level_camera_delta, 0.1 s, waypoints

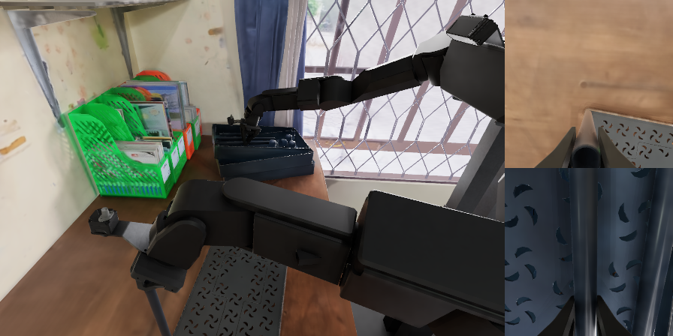R -31 552 1044, -27 96 -9, -30 1 95, 15. L -163 370 247, -54 84 1, 2 0 100, 17. Camera 663, 0 55 83, 100 0 0

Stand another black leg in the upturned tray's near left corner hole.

R502496502500499499485 L500500500500501500483
